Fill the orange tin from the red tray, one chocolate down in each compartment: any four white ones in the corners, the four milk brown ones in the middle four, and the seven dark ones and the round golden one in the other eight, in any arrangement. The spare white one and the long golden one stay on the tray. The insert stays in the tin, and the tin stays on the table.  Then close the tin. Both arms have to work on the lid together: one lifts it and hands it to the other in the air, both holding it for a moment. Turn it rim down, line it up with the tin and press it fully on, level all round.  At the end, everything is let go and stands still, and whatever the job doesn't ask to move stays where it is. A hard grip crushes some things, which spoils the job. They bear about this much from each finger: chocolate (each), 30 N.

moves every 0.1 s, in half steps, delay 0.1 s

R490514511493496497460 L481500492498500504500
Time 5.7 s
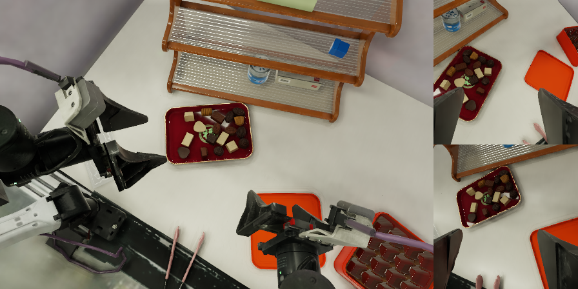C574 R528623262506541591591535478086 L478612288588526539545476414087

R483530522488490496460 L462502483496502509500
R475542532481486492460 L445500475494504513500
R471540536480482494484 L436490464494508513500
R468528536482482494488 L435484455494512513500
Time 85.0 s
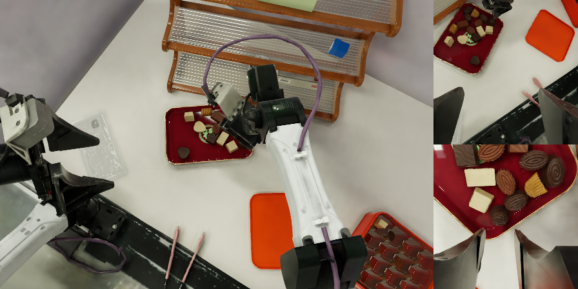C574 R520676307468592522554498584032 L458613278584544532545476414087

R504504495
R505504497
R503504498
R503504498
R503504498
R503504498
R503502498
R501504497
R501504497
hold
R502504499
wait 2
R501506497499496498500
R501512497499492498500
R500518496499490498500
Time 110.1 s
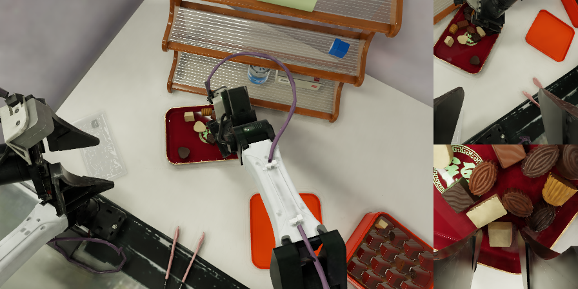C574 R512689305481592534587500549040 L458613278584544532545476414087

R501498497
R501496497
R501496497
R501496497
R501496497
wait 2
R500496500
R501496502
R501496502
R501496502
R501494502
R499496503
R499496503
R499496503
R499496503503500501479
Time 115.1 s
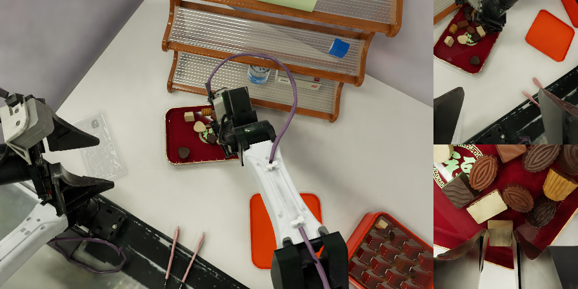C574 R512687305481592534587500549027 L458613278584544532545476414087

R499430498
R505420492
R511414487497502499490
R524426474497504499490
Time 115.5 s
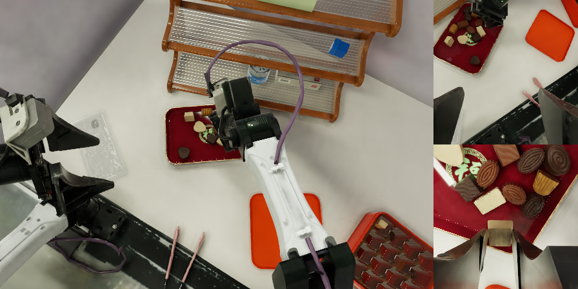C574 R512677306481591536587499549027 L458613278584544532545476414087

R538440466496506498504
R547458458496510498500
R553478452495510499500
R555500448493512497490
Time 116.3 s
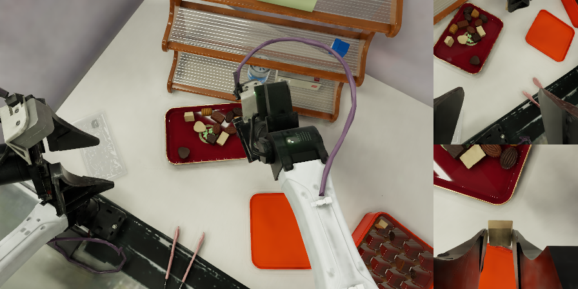C574 R525662296484591539591498541027 L458613278584544532545476414087

R558514472507522496490
R561516473508524498490
R562518472508526498504
R566520470508526498500
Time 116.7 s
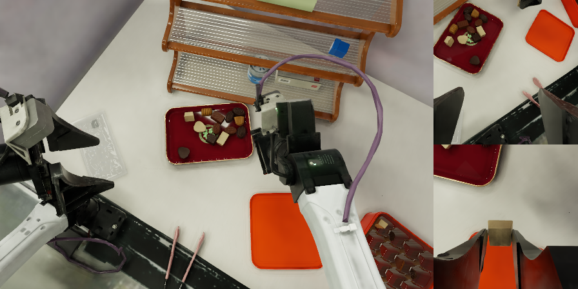C574 R535662289489590543594496533027 L458613278584544532545476414087

R569518470508528498500
R571518467508528498490
R574518467510528497490
R576520464509530495504
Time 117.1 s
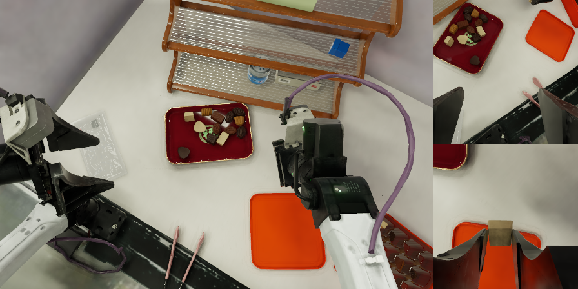C574 R547662282496587548598494520027 L458613278584544532545476414087

R578522462509530495500
R578520462509530495500
R580522461507530496490
R580520461507530496490
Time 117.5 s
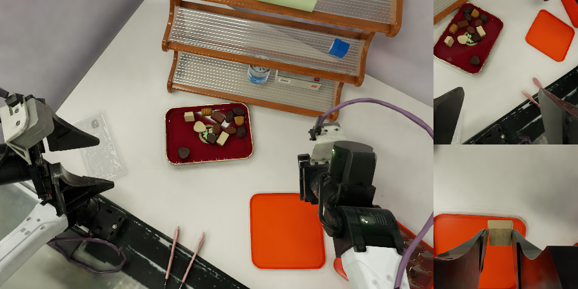C574 R557662276503585552599491508027 L458613278584544532545476414087

R580522461507528496504
R580522459506528494500
R579522457506526494500
R579522457506526494490
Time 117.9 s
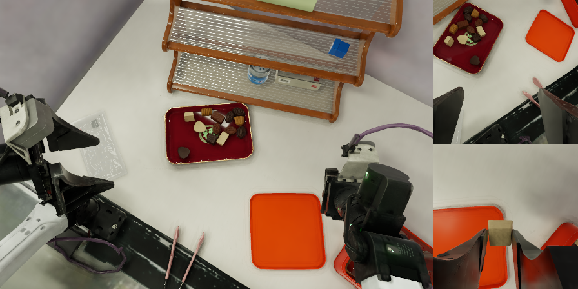C574 R570663268512582555599490493027 L458613278584544532545476414087

R579522457505524492490
R580522459505524492504
R580522459502522492500
R580520459502522492500
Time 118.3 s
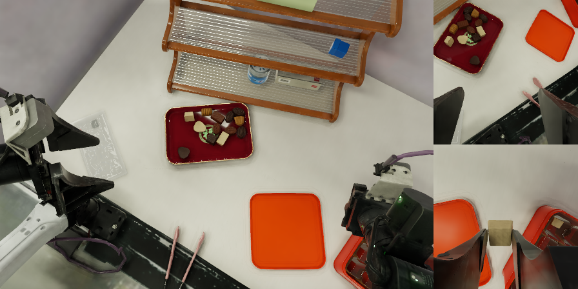C574 R582663261523579557597487478027 L458613278584544532545476414087

R579520457502520492490
R578522455503520493490
R576522456503518493504
R576520459503518493500
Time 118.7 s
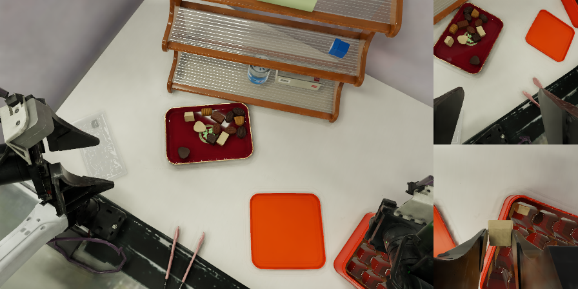C574 R596662252534576554592484465027 L458613278584544532545476414087

R574520460504516495500
R573520463504516495490
R572520461504516495490
R572520464504516495504
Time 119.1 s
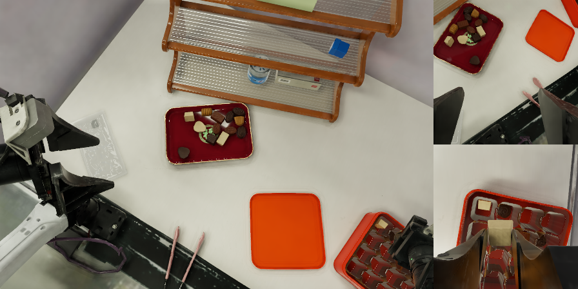C574 R609662244545573551586481453027 L458613278584544532545476414087

R570522465505514497500
R549526480503508498500
R544530483503506501490
R537536487501506502490
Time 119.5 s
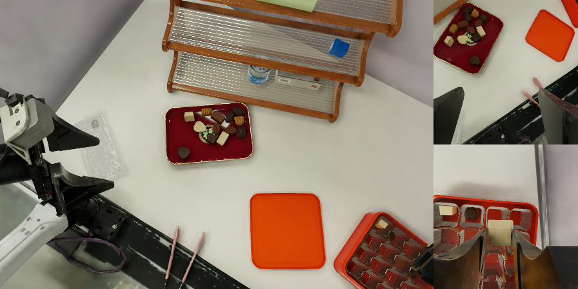C574 R620660237554569549579478443027 L458613278584544532545476414087

R538538486500506504504
R534538487500506504500
R526542493499502505500
R521544499499500505490
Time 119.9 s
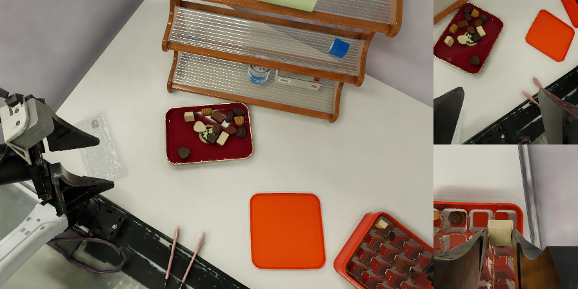C574 R625661233557567547576478439027 L458613278584544532545476414087

R519546500
R516548500499500505504
R515546498499498505500
R513548499500498507500
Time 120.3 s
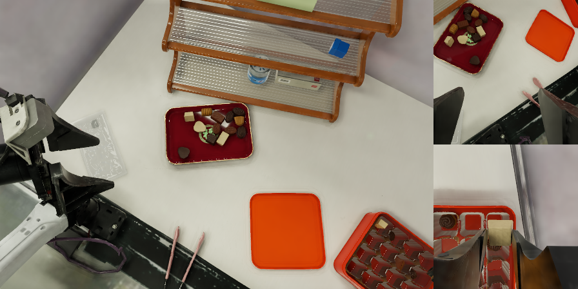C574 R628662232558567546575477438027 L458613278584544532545476414087

R513548499500498507490
R508548502498498508490
R501544506498498508504
R498542508498496508500
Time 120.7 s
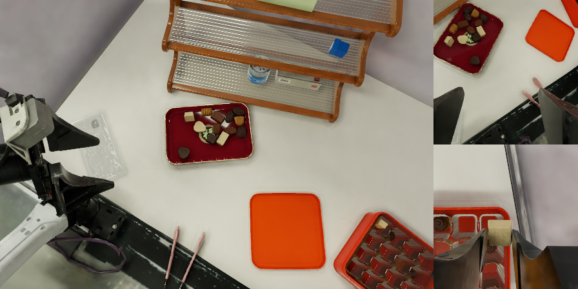C574 R630663231559566546574477437027 L458613278584544532545476414087

R498540508498496508500
R497540507498498508490
R497542507498498508504
R496538505498498508500
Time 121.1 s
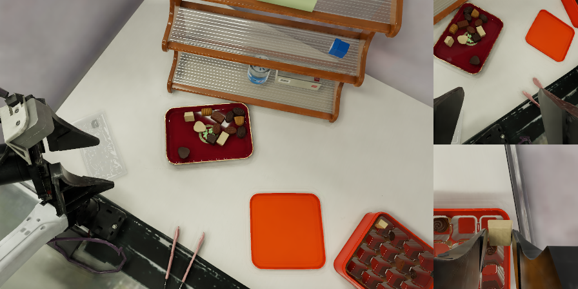C574 R630664231559566546575478438027 L458613278584544532545476414087

R496524505
R500506504501498502490
R502496503
R501496502502500499504
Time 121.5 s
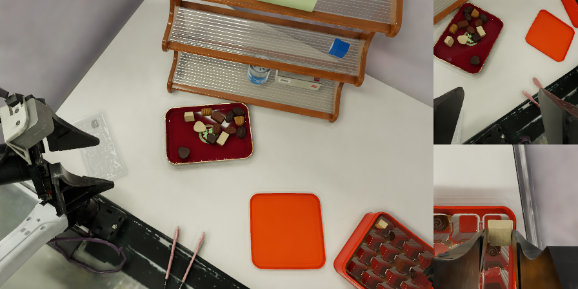C574 R630668232556569546576479438027 L458613278584544532545476414087

hold
hold
R499498498500500500490
R500504500
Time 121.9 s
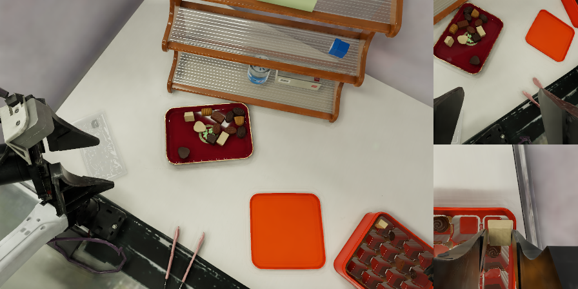C574 R630668232556568547576479439027 L458613278584544532545476414087

R499510503500502500504
R499514503
R499520503
R500524500
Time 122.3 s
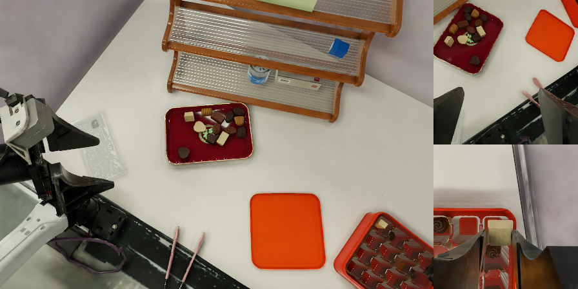C574 R630669232556568547576479439027 L458613278584544532545476414087

R501522502
R500522500498502501490
R501520502500502500504
R501520502
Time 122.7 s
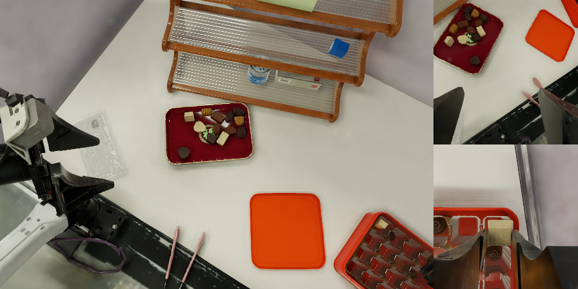C574 R630672232556568547576479439027 L458613278584544532545476414087

R500522500
R501522502500502500490
R501520502500502500504
R501520502
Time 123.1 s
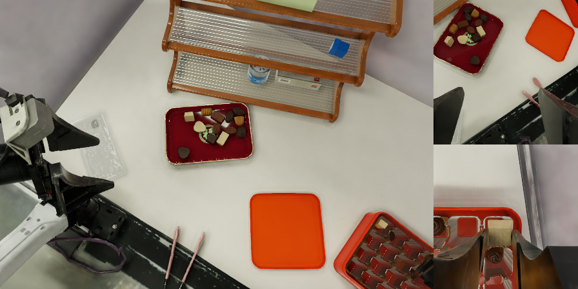C574 R630674232556568547576479439027 L458613278584544532545476414087

R501520502
R501518502500502500490
R500514500
R501508502500502500504
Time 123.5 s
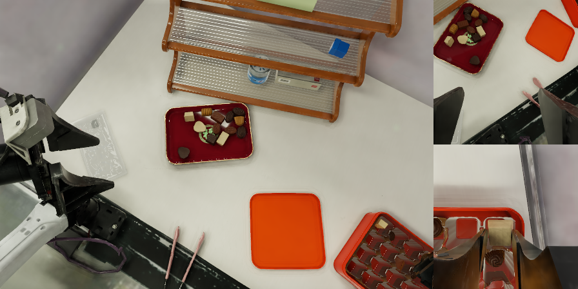C574 R630677232556568547576479439027 L458613278584544532545476414087

R500504500
hold
R500506500
R499506498
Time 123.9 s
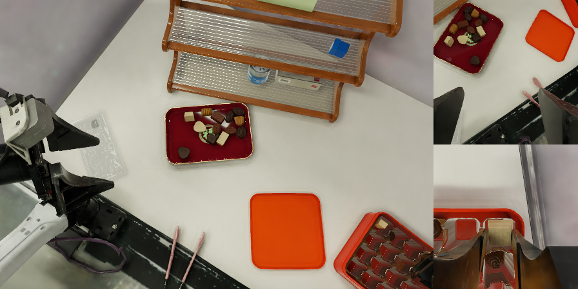C574 R630677232557568547576479438027 L458613278584544532545476414087

R499504498
R497502499
hold
hold
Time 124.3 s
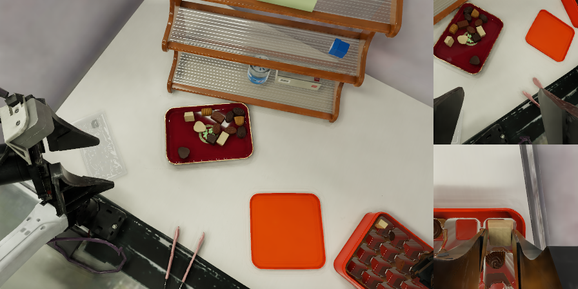C574 R630678232556568547576480438027 L458613278584544532545476414087

R498500501498500501514
R498500501498500501505
hold
R500500500498500501494
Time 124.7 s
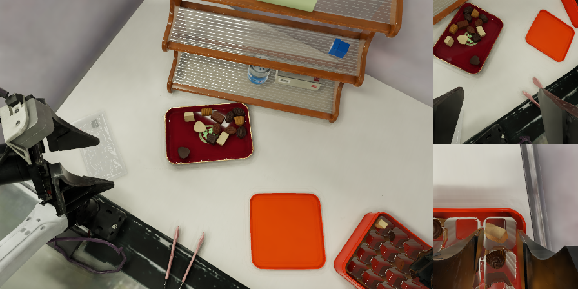C574 R630678232556568547576480438035 L458613278584544532545476414087

hold
hold
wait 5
R500488500
R500478500
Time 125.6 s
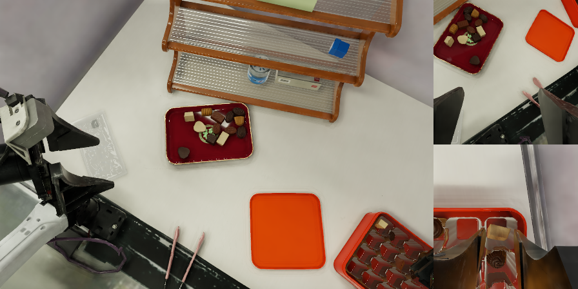C574 R630678232556569546576480438031 L458613278584544532545476414087

R501466502
R504456502
R503434505503500493500
R501416506505498492500
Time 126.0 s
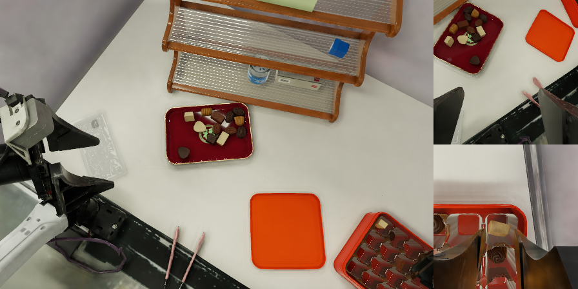C574 R629677232554572545576481438031 L458613278584544532545476414087

R487412517507498491500
R473418525506496494500
R457438533505494497500
R448450534503494501500
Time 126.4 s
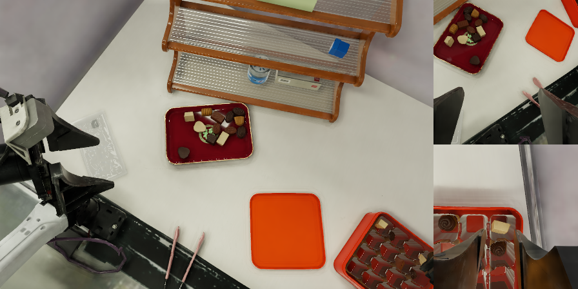C574 R627667234554570546577480440031 L458613278584544532545476414087

R445458533503496501500
R444458536502496499500
R440462541503494498500
R436466545504492500500
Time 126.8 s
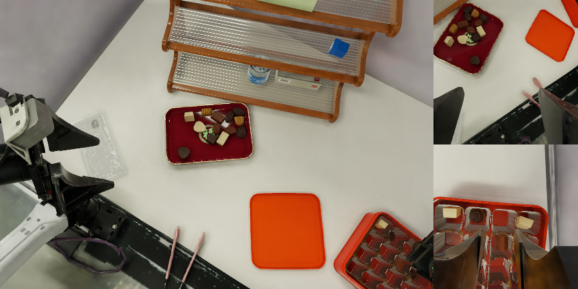C574 R617664240549573548581481445031 L458613278584544532545476414087

R433472547504490500500
R434474549505490501500
R434474549505490501500
R435472551507492500500
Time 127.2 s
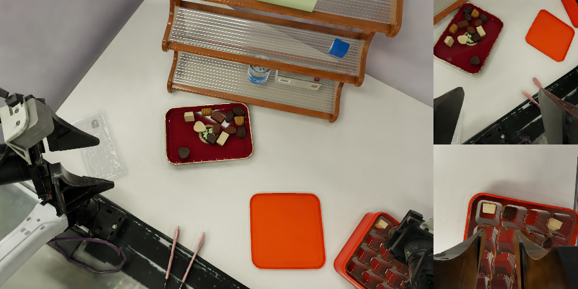C574 R605664248542575551587483453031 L458613278584544532545476414087

R435472551507492500500
R433474552505492501500
R435478551505492501500
R436482553504492502500
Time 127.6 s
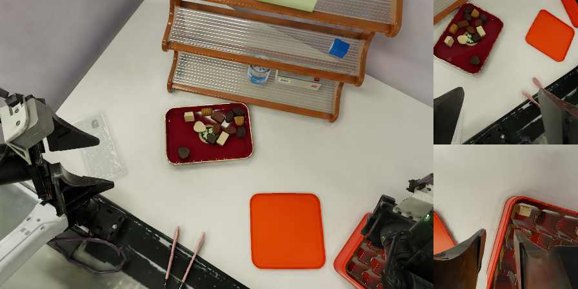C574 R592663256536576554591485461031 L458613278584544532545476414087

R436490553502492503500
R433494552500492504500
R433494552502492503500
R434492554502492503500
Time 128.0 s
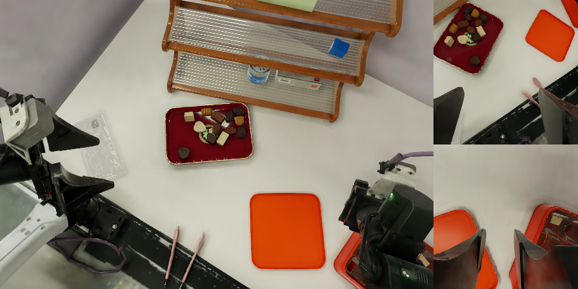C574 R580663264529578556594487469031 L458613278584544532545476414087

R434492554502492503500
R435492555502492503500
R433492555502492503500
R433494555502490503500
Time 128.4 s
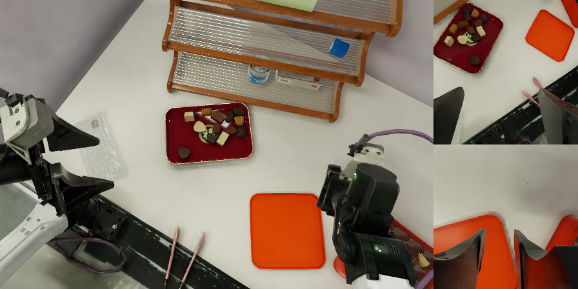C574 R568664272523579556597489477031 L458613278584544532545476414087

R433494555502490503500
R433496555502490503500
R433496555500492504500
R431496556500490504500
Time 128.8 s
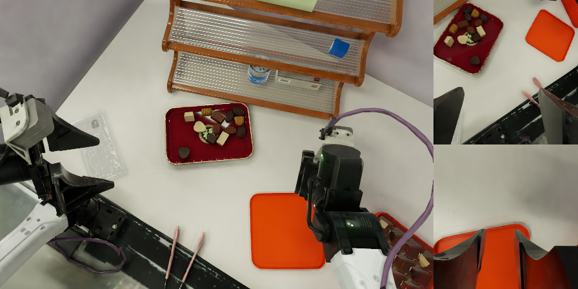C574 R556665280516581556598491485031 L458613278584544532545476414087

R433496555500490504500
R431498553500490504500
R430498551500490504500
R429498552500490504500
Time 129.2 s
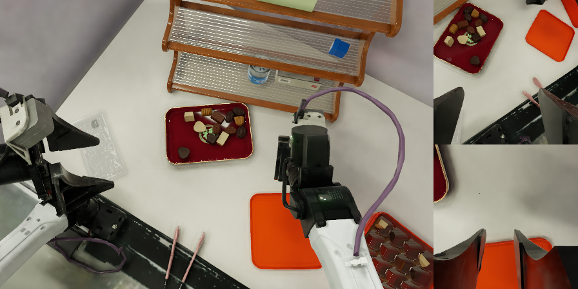C574 R545666288511582556599492492031 L458613278584544532545476414087

R429500550500488504500
R431500548499488505500
R433500547499488505500
R432500546499488505500
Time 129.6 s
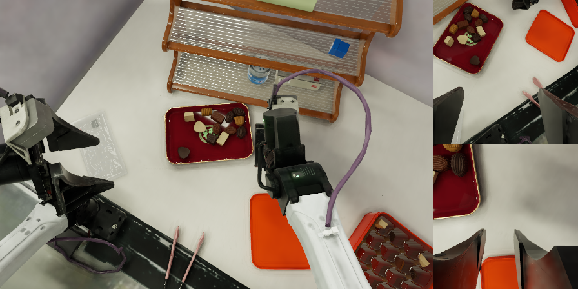C574 R534667296506583555600493499031 L458613278584544532545476414087

R431500544500488507500
R430500540498488508500
R432500539498488508500
R435500539498488508500
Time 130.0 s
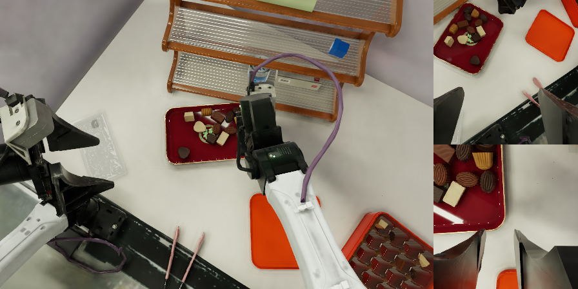C574 R524668303502584554600495505031 L458613278584544532545476414087

R436502536495488508500
R436502534495488508500
R440506532495488508500
R442510528497488507500
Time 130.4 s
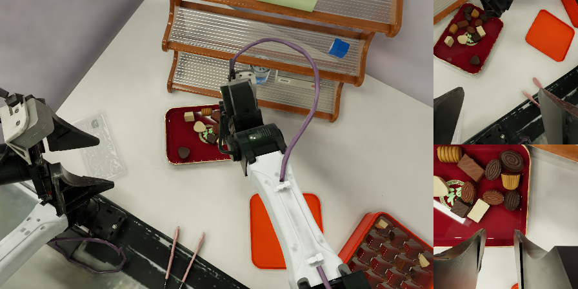C574 R515669310497584553599496511031 L458613278584544532545476414087

R449516524497490507500
R454518521497492507500
R462518518499494505500
R472508512499496505500
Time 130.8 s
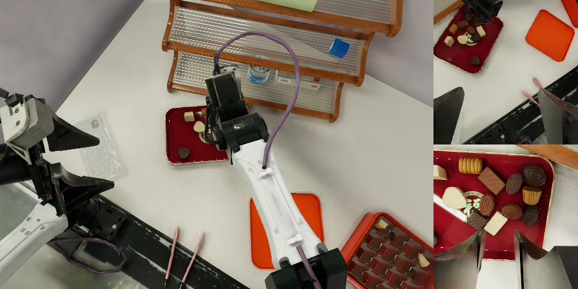C574 R508673314494585552599498515031 L458613278584544532545476414087

R478506511
R480502510
R479504512
R478506511
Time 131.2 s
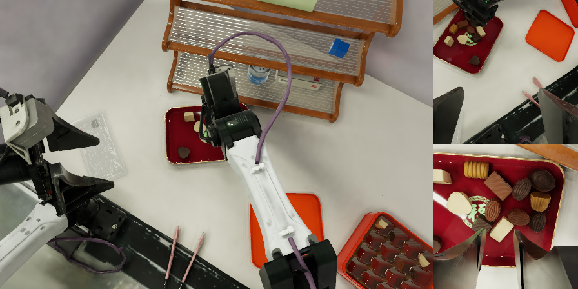C574 R505675315493586551599498516031 L458613278584544532545476414087

R477508512
R479506512
R482504513
R485498509
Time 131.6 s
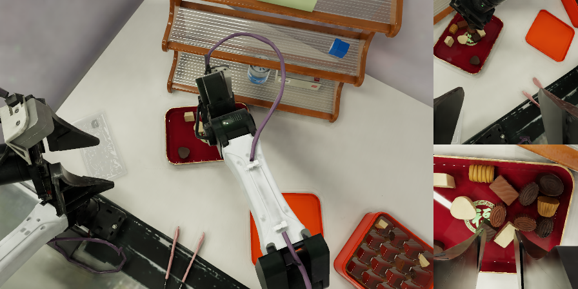C574 R503677316493586550599498516031 L458613278584544532545476414087

R488496507
R490492506
R492490507
R492490507
R492492507
R492492507
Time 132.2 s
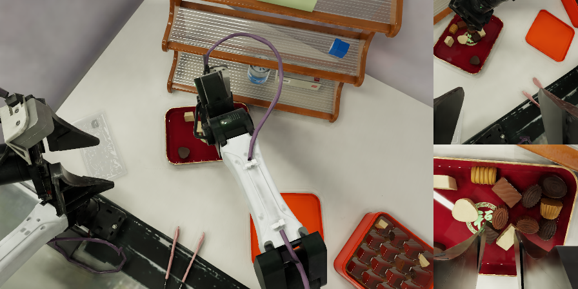C574 R502678317493586550599499516031 L458613278584544532545476414087

R493496504
R495496503
R497498502
R497498502
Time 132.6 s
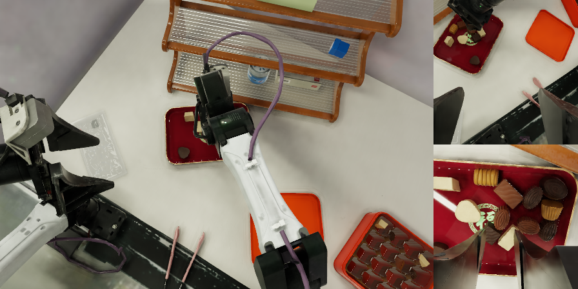C574 R502677317492586551599500517031 L458613278584544532545476414087

hold
hold
hold
hold
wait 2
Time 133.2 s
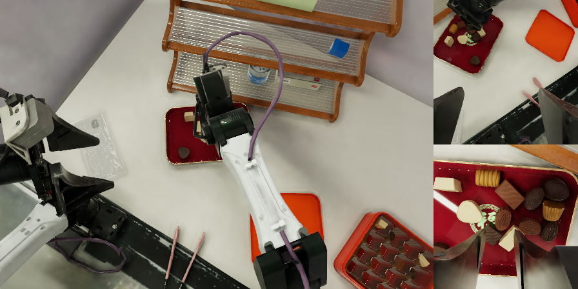C574 R502677317491586551599500517031 L458613278584544532545476414087

hold
R501512502
R500522504
R503532505500502500500
R505544504
R507552500
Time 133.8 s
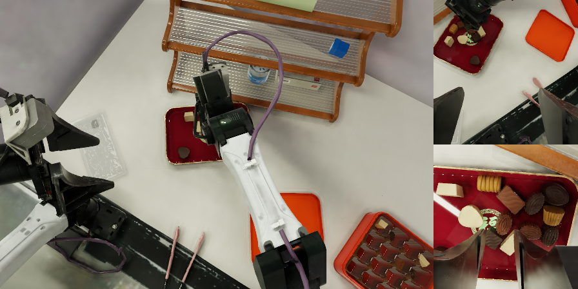C574 R501677319490584553599501517031 L458613278584544532545476414087

R510554497493502497500
R512552493493502497500
R512548493493502497500
R512544493493502497500
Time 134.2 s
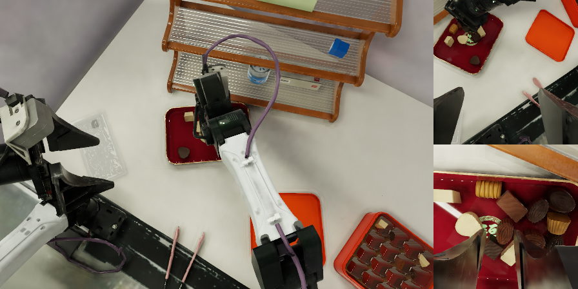C574 R501681320490584553599501516031 L458613278584544532545476414087

R513536494495502499500
R512538493493502497500
R514538492493502497500
R514536492493502497500
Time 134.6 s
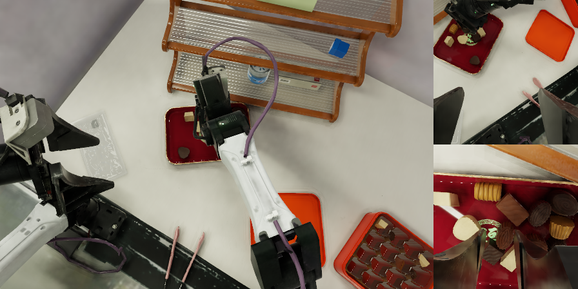C574 R500683320490584554599501516031 L458613278584544532545476414087

R514532489493502497500
R514530489493502497500
R514526489493502497500
R514526489493502497500
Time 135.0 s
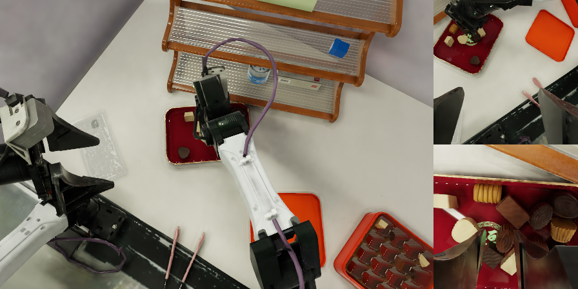C574 R500684321490584554599501516031 L458613278584544532545476414087

R516526488493502497500
R514524489493502497500
R514516492
R509506499
